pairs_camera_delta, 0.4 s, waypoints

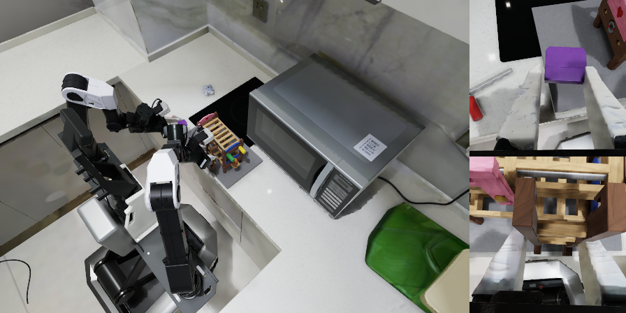R -92 -11 1035, 58 -3 82, 61 68 -40, 46. L -235 -133 1136, 79 -10 61, 46 76 -47, 35. Camera 989, 0 -53 -85

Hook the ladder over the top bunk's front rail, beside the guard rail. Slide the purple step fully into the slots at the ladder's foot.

R: position x=+5 y=-5 z=+10 rotation rx=-0.4 ry=-0.1 rz=-0.1 grip=-46 | L: position x=-2 y=+2 z=-2 rotation rx=-0.1 ry=+0.1 rz=+0.1 grip=-35
